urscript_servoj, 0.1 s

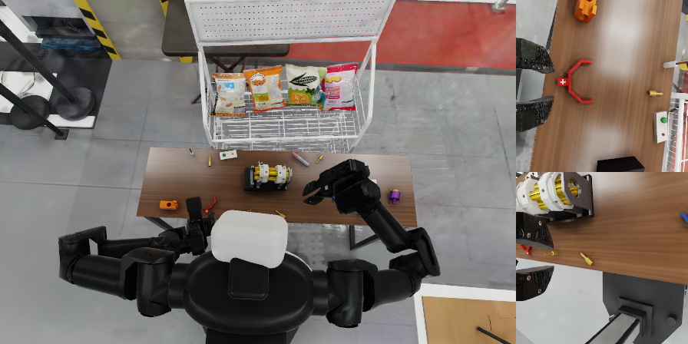R joints -20 -55 21 -130 -179 -49 -90, 331 -180 189, -15 51 -85, -99 -9 12, 23. L joints -27 72 -84 -147 90 -10 78, 269 205 86, 49 7 -87, 15 -99 0, 30. Camera 4 -26 1327, 35 2 -94, 5 -100 -1
servoj([-0.3538, -0.9519, 0.3647, -2.2702, -3.1295, -0.8562, -1.5699]) # right
rq_move(197) # right
servoj([-0.4730, 1.2551, -1.4595, -2.5613, 1.5759, -0.1659, 1.3561]) # left
rq_move(178) # left

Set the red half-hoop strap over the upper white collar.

rq_move(198) # right
servoj([-0.4598, 1.2331, -1.4642, -2.5344, 1.5639, -0.1935, 1.3624]) # left
